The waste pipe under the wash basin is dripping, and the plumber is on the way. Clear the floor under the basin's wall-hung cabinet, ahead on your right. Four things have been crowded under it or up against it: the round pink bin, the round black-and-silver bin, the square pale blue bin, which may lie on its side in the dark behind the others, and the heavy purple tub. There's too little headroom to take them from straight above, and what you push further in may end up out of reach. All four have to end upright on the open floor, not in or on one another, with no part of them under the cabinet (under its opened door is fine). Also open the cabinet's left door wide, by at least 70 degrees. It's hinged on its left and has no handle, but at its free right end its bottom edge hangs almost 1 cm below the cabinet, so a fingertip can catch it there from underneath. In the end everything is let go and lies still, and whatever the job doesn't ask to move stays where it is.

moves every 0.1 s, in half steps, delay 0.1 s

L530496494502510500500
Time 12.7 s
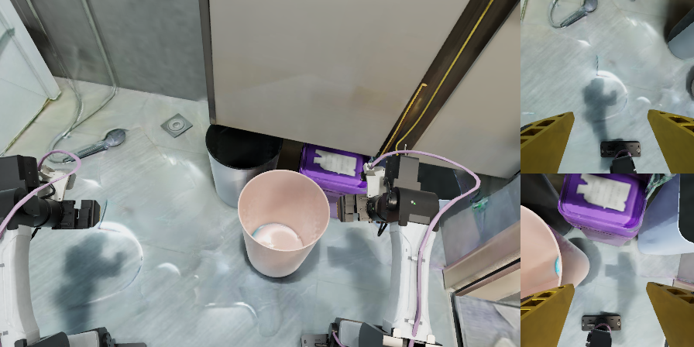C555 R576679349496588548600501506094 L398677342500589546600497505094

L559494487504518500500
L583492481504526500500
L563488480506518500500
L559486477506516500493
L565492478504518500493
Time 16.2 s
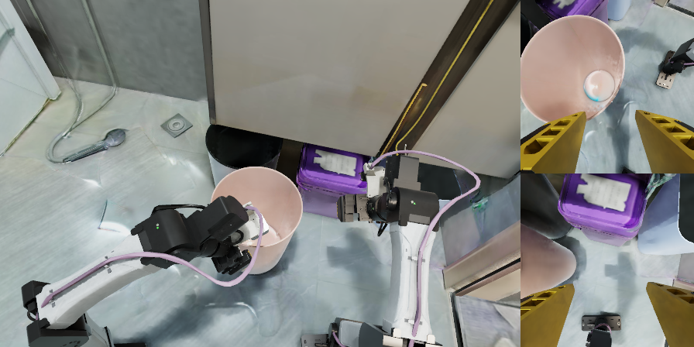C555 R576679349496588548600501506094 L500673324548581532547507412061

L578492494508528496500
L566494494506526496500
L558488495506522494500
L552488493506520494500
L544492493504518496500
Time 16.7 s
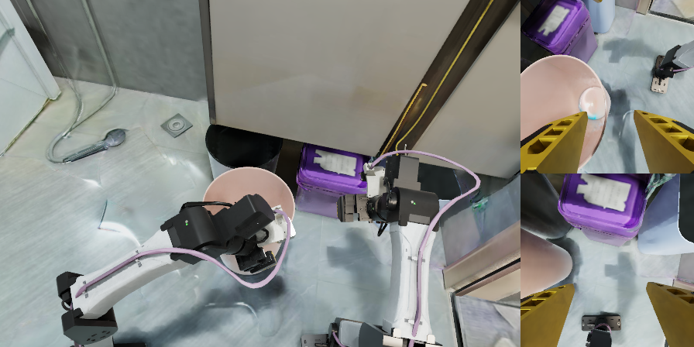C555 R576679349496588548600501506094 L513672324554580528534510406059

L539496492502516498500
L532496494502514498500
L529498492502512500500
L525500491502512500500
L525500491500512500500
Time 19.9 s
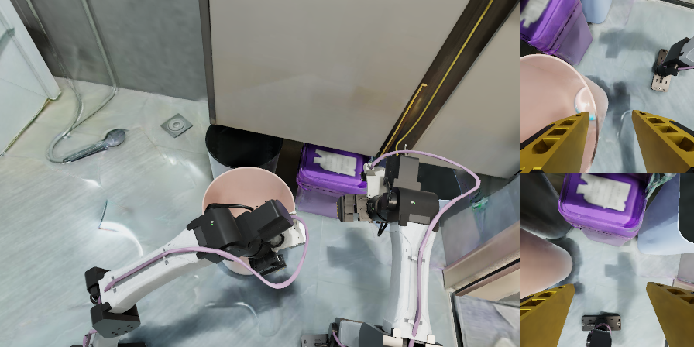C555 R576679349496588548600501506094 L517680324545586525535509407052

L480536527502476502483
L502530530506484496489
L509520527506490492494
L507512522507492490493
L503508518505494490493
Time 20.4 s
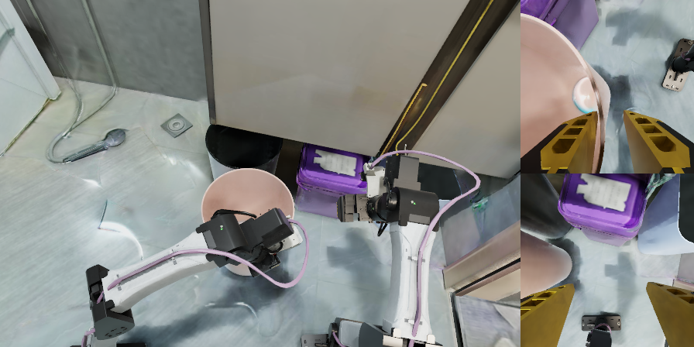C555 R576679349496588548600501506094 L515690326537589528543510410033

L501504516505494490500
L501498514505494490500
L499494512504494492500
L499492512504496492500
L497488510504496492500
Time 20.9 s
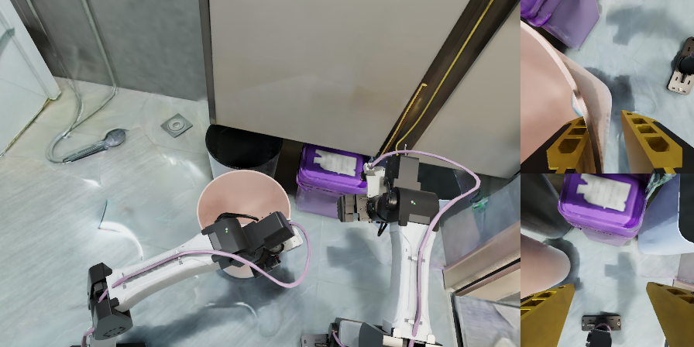C555 R576679349496588548600501506094 L517695328537588529543511411026

L495488510502496492500
L495490510502496494500
L495484510502496494494
L495478510502496494494
L496478508502496494476
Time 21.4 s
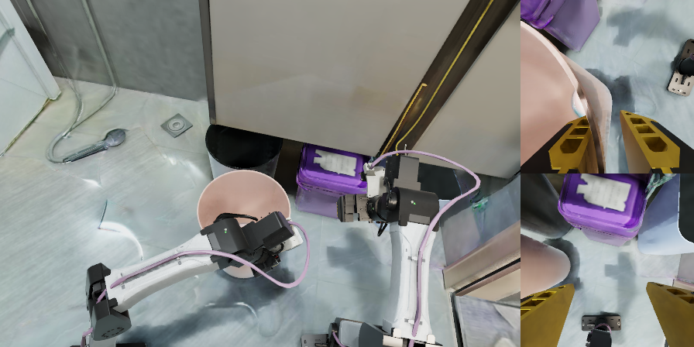C555 R576679349496588548600501506094 L517695328538588530544511411024

L496478506502496496479
L496482504500496496492
L495480510506496496493
L495480512506496496493
L495480512506496496493
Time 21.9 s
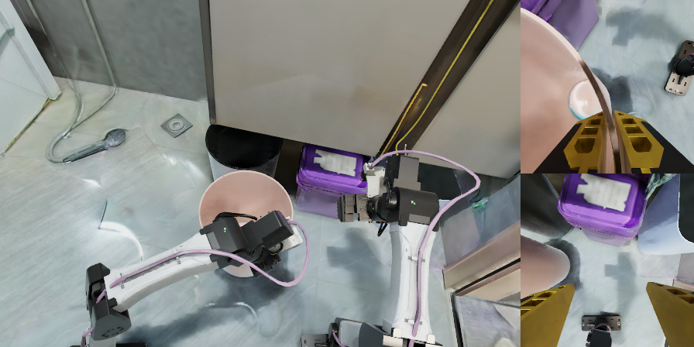C555 R576679349496588548600501506094 L517695327539588528544509411008

L495480512506496496493
L495480512506496496493
L495480512506496496493
L497480512506496496493
L497480512506496496493
L497480512506496496493
L497482512506498496493
L499480512506498496493
L499480512506498496493
L499480512506498496493
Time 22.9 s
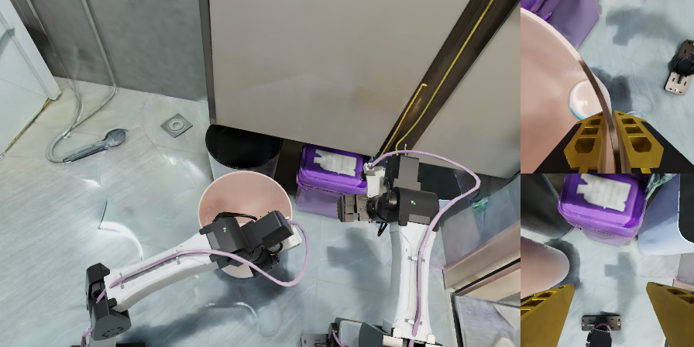C555 R576679349496588548600501506094 L516695327538588528545509411008

L501482514506498494493
L501484514506498494493
L501484512506498494493
L503484510506498494493
L503484510506498494493
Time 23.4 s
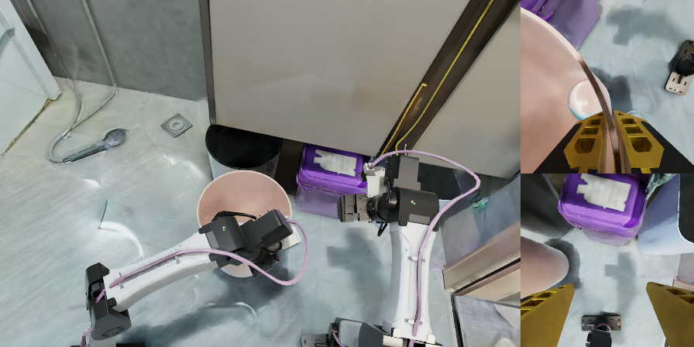C555 R576679349496588548600501506094 L516695328538588528545509411008

L503484510506498494493
L503484510506498494493
L503484510506498494493
L503484510506498494493
L503484510506498494493
L503484510506498496493
L502486508506498496493
L500488506506500496493
L500490506
L498492504
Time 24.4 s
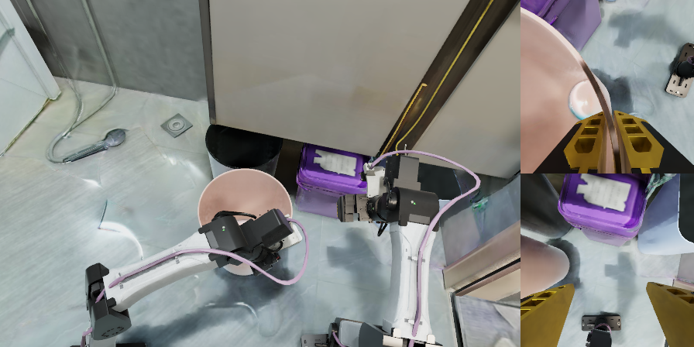C555 R576679349496588548600501506094 L517694328539587529546509411008

L496494502
L496494502
L494494502
L494494502
L494494502
L494494502
L494494502
L494494502
L494494500
L496496500
hold
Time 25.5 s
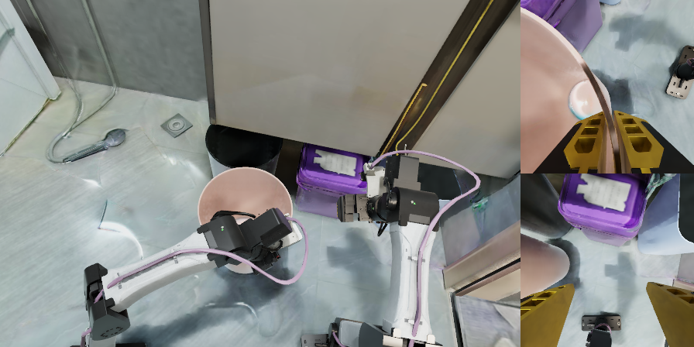C555 R576679349496588548600501506094 L516693329540586531546510412008

hold
L498504498
L498504498
L486482493502500502493
L477456487506502500493
L461434480508500498493
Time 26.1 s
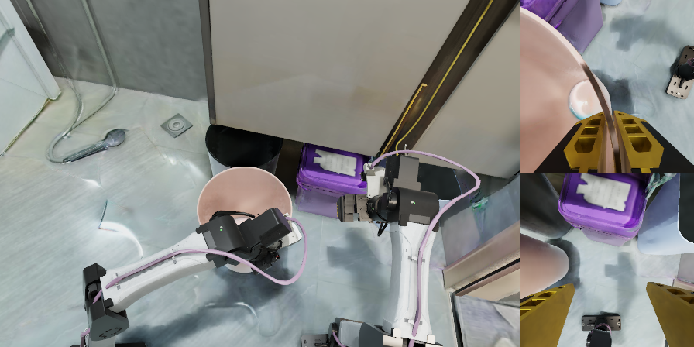C555 R576679349496588548600501506094 L516692329540586531546510412008

L449418475512498497493
L431424480510492499493
L417440487508484500493
L422466490504482502493
L418498493500476506493
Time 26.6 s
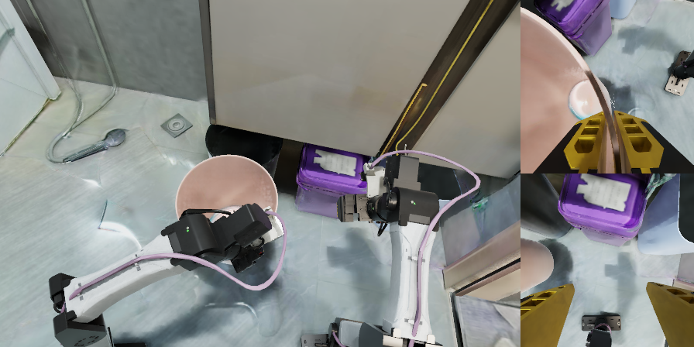C555 R576679349496588548600501506094 L507679327543582538549514414008

L412518503495472510493
L409524509493468510493
L405518513496466508493
L405514513498464506493
L405512511498466506493
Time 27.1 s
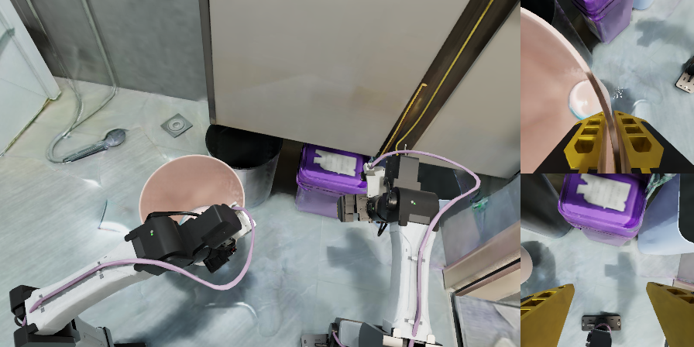C555 R576679349496588548600501506094 L490676327536582545562515423008

L405514513498466506493
L405516515496466508493
L407520515495466510493
L407520517493466510493
L407522519493468510493
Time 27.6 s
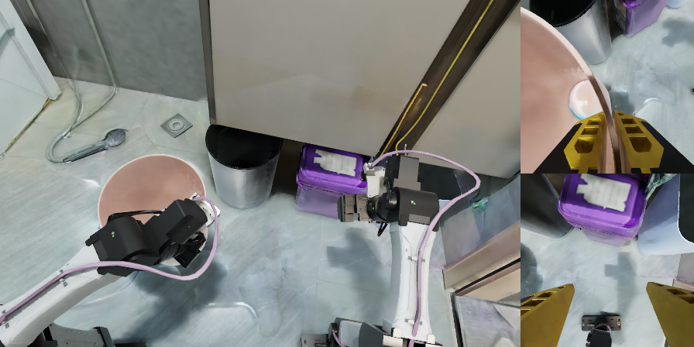C555 R576679349496588548600501506094 L470675331526581553578514439008

L409522519493468510493
L409522519493470510493
L411522519493470510493
L413524519491472510493
L413524519491472510493
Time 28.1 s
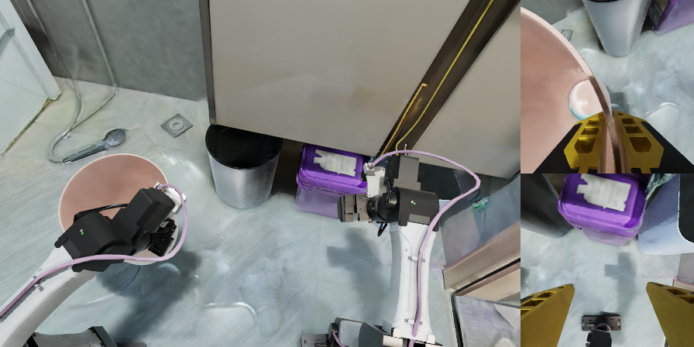C555 R576679349496588548600501506094 L452675336515580558590514458008

L413524517489474509493
L417524515490476507493
L419524515490478507493
L423524516488480505493
L429524518488482503493
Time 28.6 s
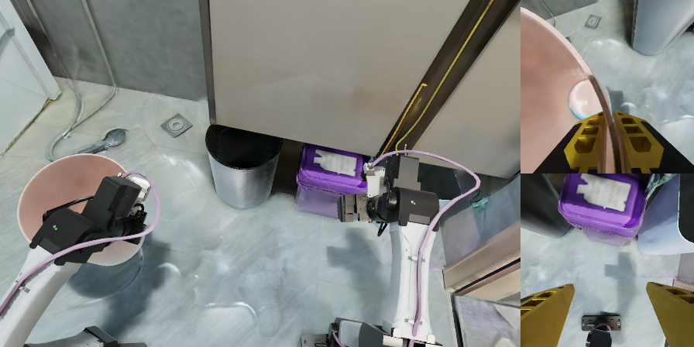C555 R576679349496588548600501506094 L435675341501580560596515478008

L431524520488482501493
L433524522490482501493
L435522524490482499493
L435526524490488497493
L435530524490492495493
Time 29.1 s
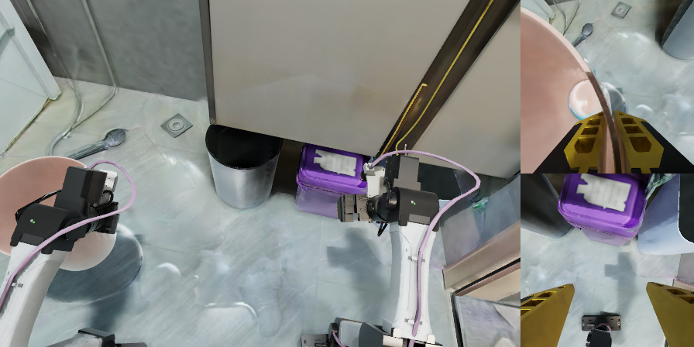C555 R576679349496588548600501506094 L416676344487581557599517498008

L463530522490500495493
L477540519490508493493
L485548517490512491493
L493544518492512492493
L499542514494510492493
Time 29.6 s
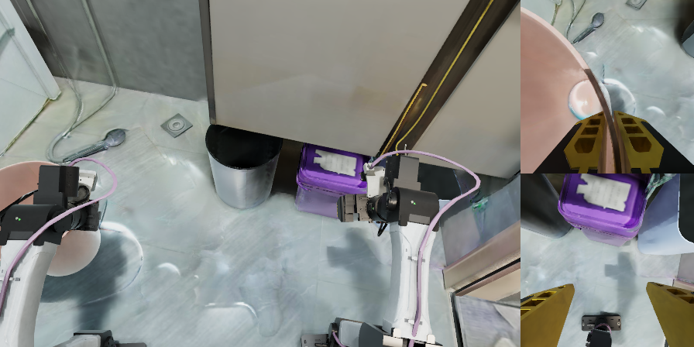C555 R576679349496588548600501506094 L403681345484583553599516505008

L513538517496512492493
L515540517499510490493
L513530515498508492493
L511526515498506492493
L511520515500506492493
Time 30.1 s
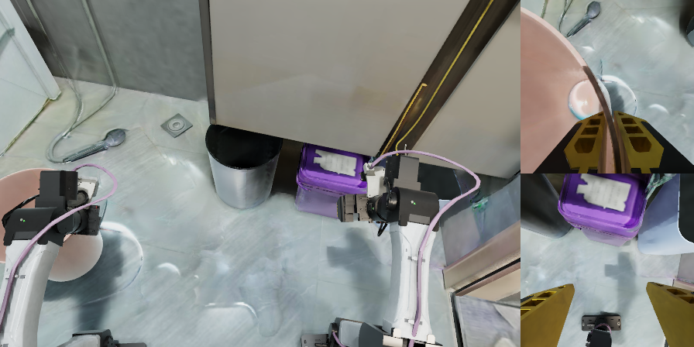C555 R576679349496588548600501506094 L402687345486585551599514503008

L511524513500504492493
L511528511498504492493
L511528511498504492493
L511526513498504492493
L511520513498504494493
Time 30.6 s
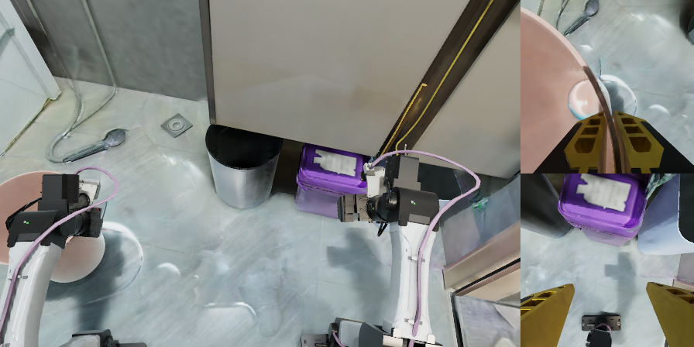C555 R576679349496588548600501506094 L402691345487585551599513503008

L511514511498504494493
L511510511498504494493
L511510511498504494493
L512510509498504494493
L512510509498504494493
L512510509498504494493
L512510509498504494493
L512510509498504494493
L510510509498504494493
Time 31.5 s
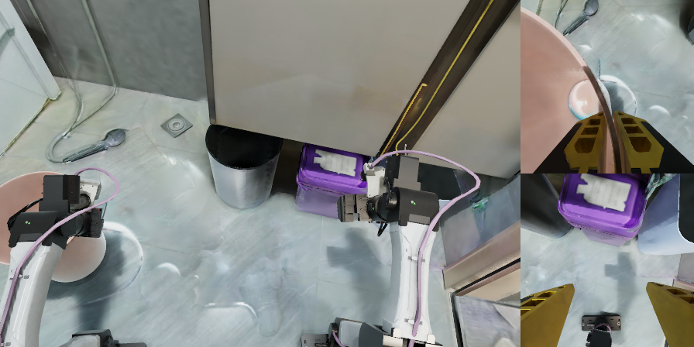C555 R576679349496588548600501506094 L402691346488585551599513503008

L508510506498504496493
L506510506
L502508504
L502508504
L502506504
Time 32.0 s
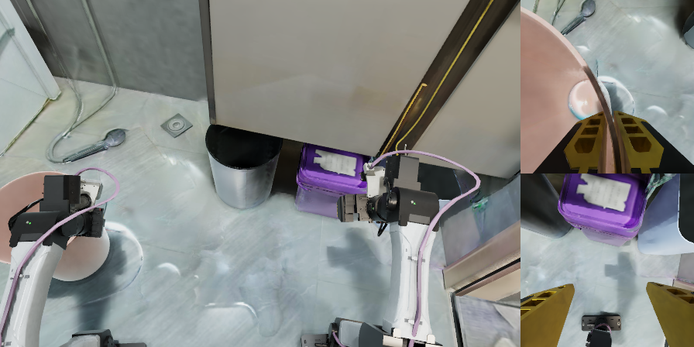C555 R576679349496588548600501506094 L403692346490585552599511501008

L502506504
L502506504
L502506504
L502506502
L502506502
L502506502
L500506502
L500506502
L500506502
L500506502
L500506502
L500500502498500500540
L500494500498500500540
L500494498498498498530
L502500492494498496500
L503504490492498496500
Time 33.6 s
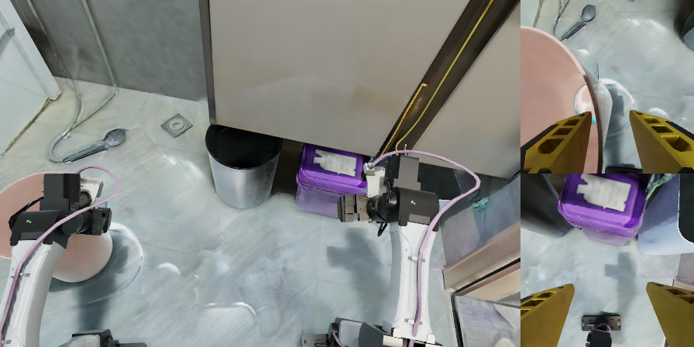C555 R576679349496588548600501506094 L403691348490584554599512500048

L503504490492498496500
L503504490492498496500
L503504488492496496500
L503504488492496496500
L503506488492496496500
L505506488492496496500
L505506488492496496500
L505506488492496496500
L505506488492498496500
L505506488492498494500
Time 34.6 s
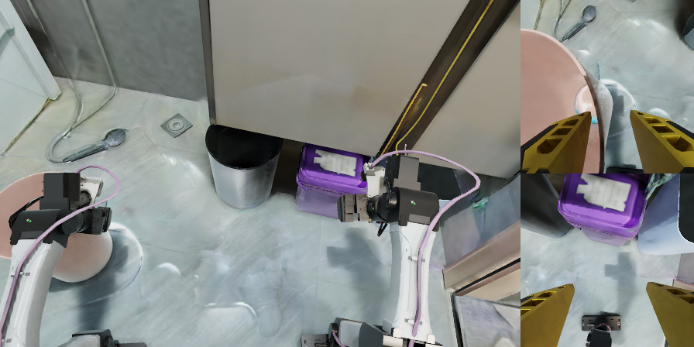C555 R576679349496588548600501506094 L403691349489584554599513500049

L507460478502492492500
L510414469511484489500
L536396474517494491500
L557408479516508495500
L581460489506526498500
L584496501498534504500
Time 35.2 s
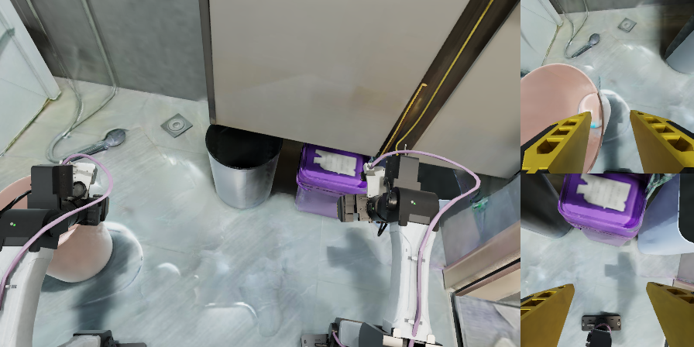C555 R576679349496588548600501506094 L408673349492575565599511500049

L558514499494524504500
L559514511496528508500
L565512522497534510500
L555510519498528508500
L563508522500534508500
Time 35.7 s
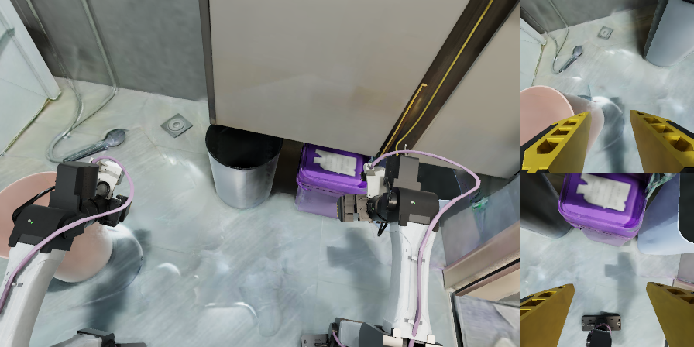C555 R576679349496588548600501506094 L422674351502575566597516479049

L569502524504538508500
L561498519504532506500
L571498522504536506500
L577496526504540506500
L567496520504536504500
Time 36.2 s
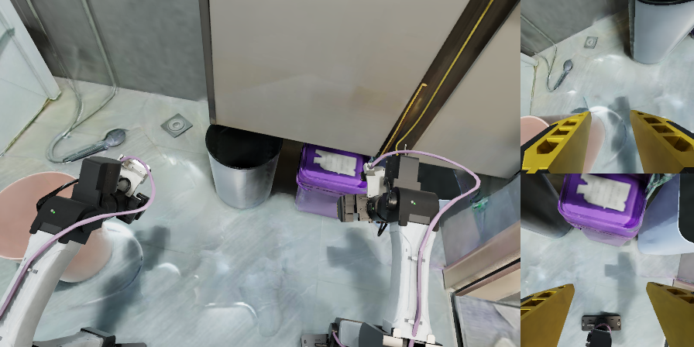C555 R576679349496588548600501506094 L431675355509574566590522463049

L573498522504540504500
L579500523504542504500
L571498516502536502500
L577500518502540504500
L581498521502544506500
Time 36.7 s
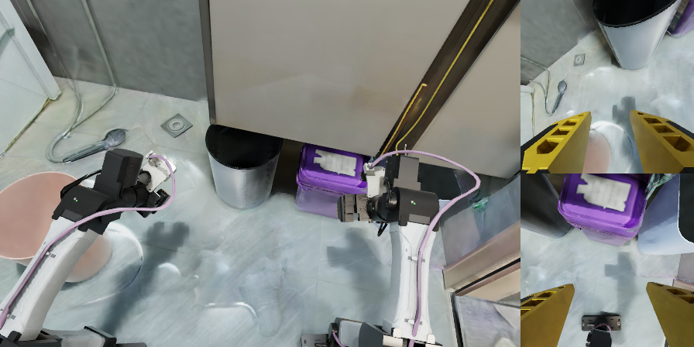C555 R576679349496588548600501506094 L444675361521573565577529443049

L571496516502538502500
L577500516502542504500
L583504517502546506500
L571500512502538504500
L579502515500542504500
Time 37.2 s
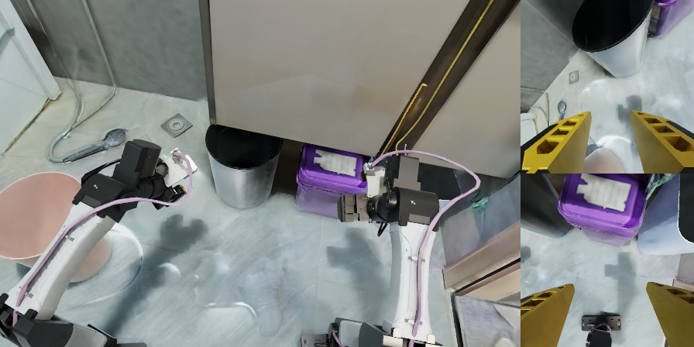C555 R576679349496588548600501506094 L456674367531572562560536429049

L583504513500546506500
L572502508500538504500
L576512504496542506505
L580512507496546508505
L570508504496538506500
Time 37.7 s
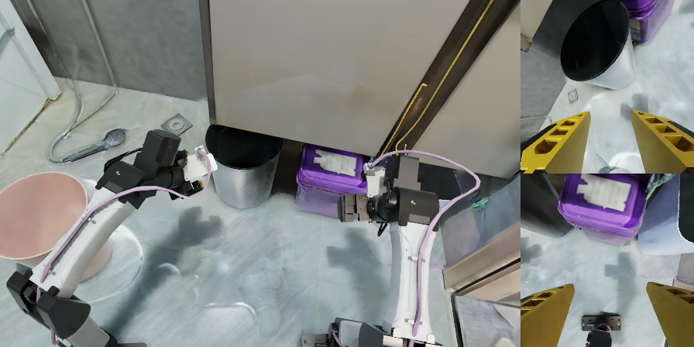C555 R576679349496588548600501506094 L468674373540571557541542419052

L570516498494540508500
L565522492492540508500
L566516496492540508500
L549522489490530505500
L543526482488528505500
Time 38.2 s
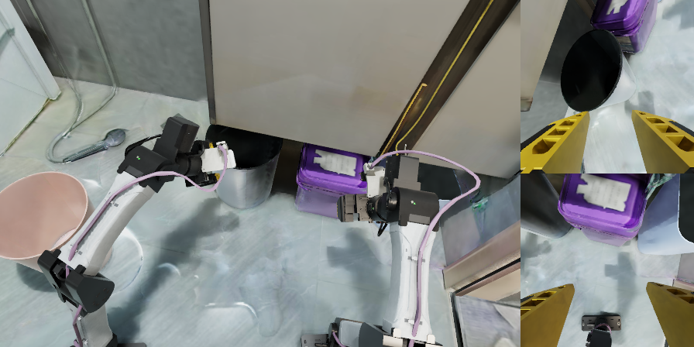C555 R576679349496588548600501506094 L480672379548570552522548415054

L537526478486526505500
L539518482488524503500
L537522482488522503500
L533528478486520505500
L531528478484518505500
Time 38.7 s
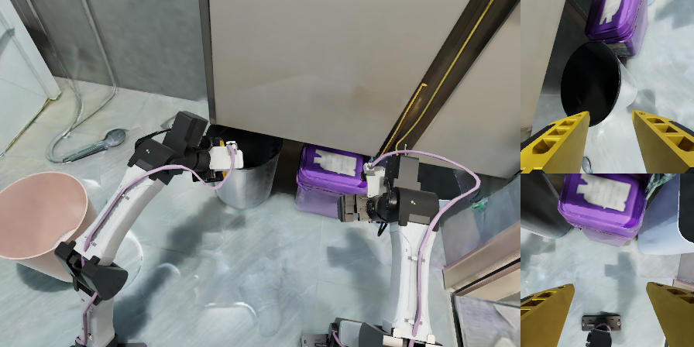C555 R576679349496588548600501506094 L485672380551571548511550414054

L531526480484518503500
L529528478484518503500
L523530475484516503500
L520530473484514503500
L516526473484510501500
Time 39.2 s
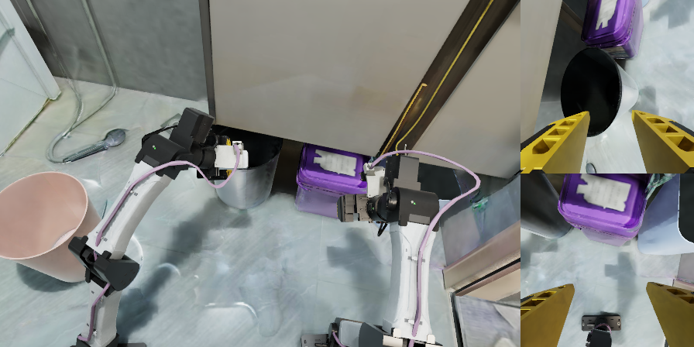C555 R576679349496588548600501506094 L488673382553572545505551414054

L516524473484508501500
L515524475484508499500
L515524475484508499500
L513526477484508499500
L513526477484506499500
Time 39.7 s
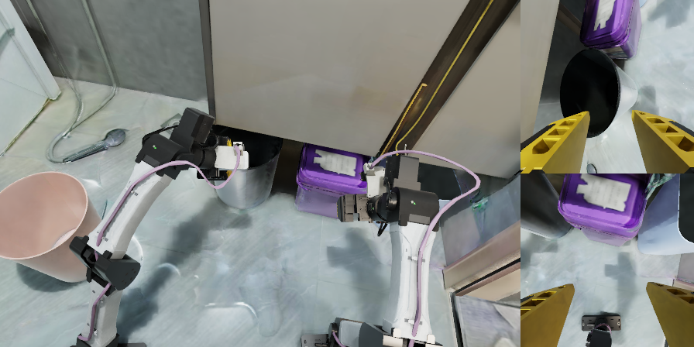C555 R576679349496588548600501506094 L488673381553572545503551414054

L513526477484506501500
L513526477484506501500
L513526477484506501500
L513526477484506501500
L513526477484506499500
L511522481486506499500
L509520482488504499500
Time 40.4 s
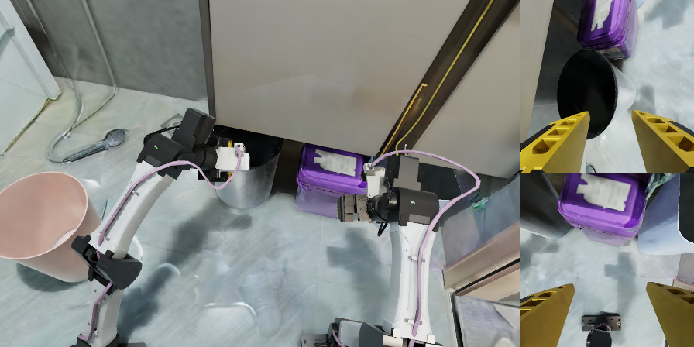C555 R576679349496588548600501506094 L489673380553573543502549413054

L509520484488504499500
L507518484488504499500
L507518484488504499500
L507518484488504499500
L509518484488504499500
L509518486490504499500
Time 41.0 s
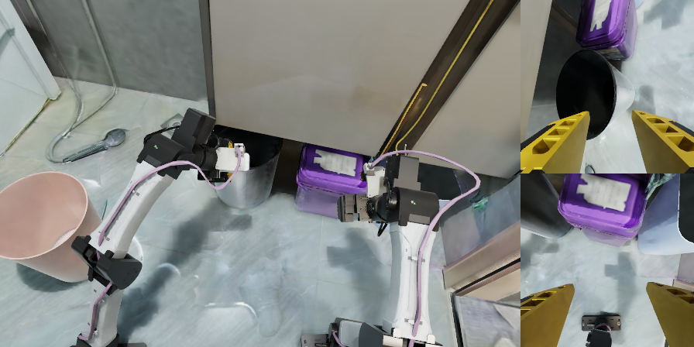C555 R576679349496588548600501506094 L489674380553574542502548412054

L507514488490502499500
L507512488492502500500
L507510488492502500500
L507510490492502498500
L507510490492502498500
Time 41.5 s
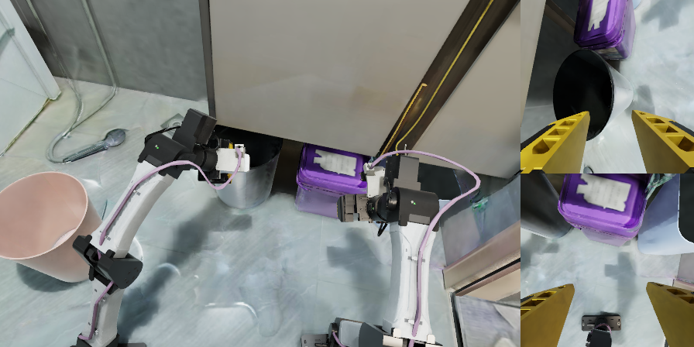C555 R576679349496588548600501506094 L489674380553574541501547412054

L507510490494502498500
L507510490494502500500
L507510490494502500500
L506504492
L504504492
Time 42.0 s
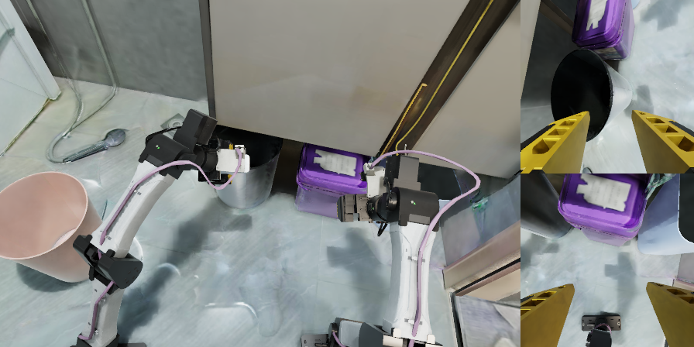C555 R576679349496588548600501506094 L489675379553575540501546411054

L504504492
L505506490
L505506490
L504506492
L504506492
L504506492
L505506490
L516526501492502498496
L527546512490502497500
L537566522488502499492
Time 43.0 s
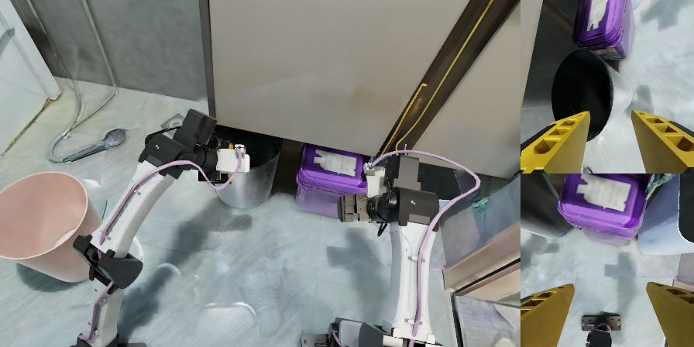C555 R576679349496588548600501506094 L489675379553575540501547412053

L544580529486500499494
L546582531486500497491
L544570531490500495494
L531538520494500494500
L522518509496500494500
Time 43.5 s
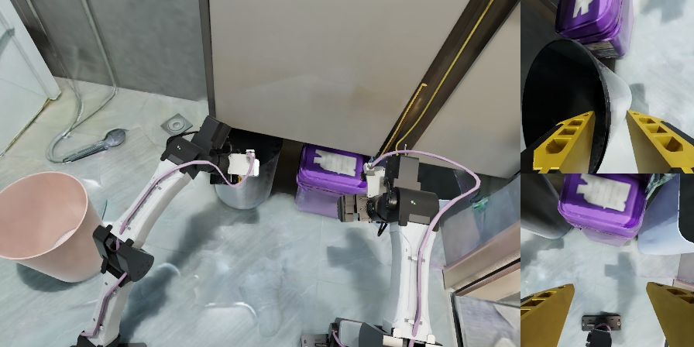C555 R576679349496588548600501506094 L496690385552578535500541409039

L527502486498500494500
L538496468498500492500
L535498450494500494500
L521482439492498494500
L506470434486496493493
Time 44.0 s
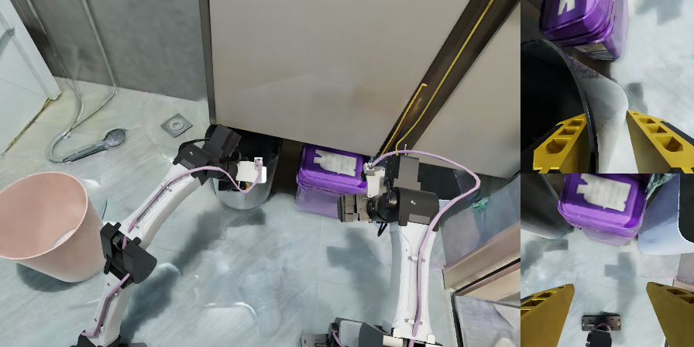C555 R576679349496588548600501506094 L501696384552579532498538407039

L498470436482496493493
L497474446484496495500
L497484440480500495500
L500488438478500497500
L500488436476502497500
